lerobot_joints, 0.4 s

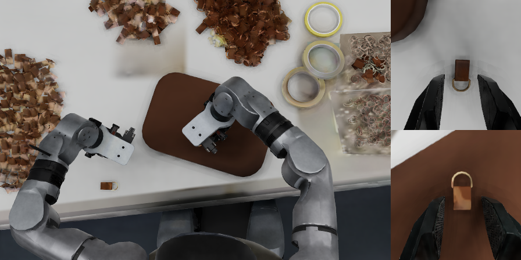R joints -76 -17 69 44 10 -7 76, 258 32 43, -34 36 -87, 73 68 0, 34. L joints -48 77 -60 17 -1 -22 -68, 226 243 25, -10 -20 -98, -91 42 1, 32. Camera 151 -13 872, 14 8 -99, 2 -100 -8
{"right_j1.pos": -75.6, "right_j2.pos": -16.8, "right_j3.pos": 69.2, "right_j4.pos": 44.0, "right_j5.pos": 9.9, "right_j6.pos": -7.1, "right_j7.pos": 76.4, "right_grip.pos": 41, "left_j1.pos": -48.4, "left_j2.pos": 76.7, "left_j3.pos": -60.4, "left_j4.pos": 16.6, "left_j5.pos": -1.0, "left_j6.pos": -22.0, "left_j7.pos": -68.1, "left_grip.pos": 38}

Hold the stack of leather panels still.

{"right_j1.pos": -76.4, "right_j2.pos": -16.0, "right_j3.pos": 73.5, "right_j4.pos": 46.6, "right_j5.pos": 13.1, "right_j6.pos": -9.2, "right_j7.pos": 74.6, "right_grip.pos": 40, "left_j1.pos": -48.4, "left_j2.pos": 76.7, "left_j3.pos": -60.4, "left_j4.pos": 16.6, "left_j5.pos": -1.0, "left_j6.pos": -22.0, "left_j7.pos": -68.1, "left_grip.pos": 40}
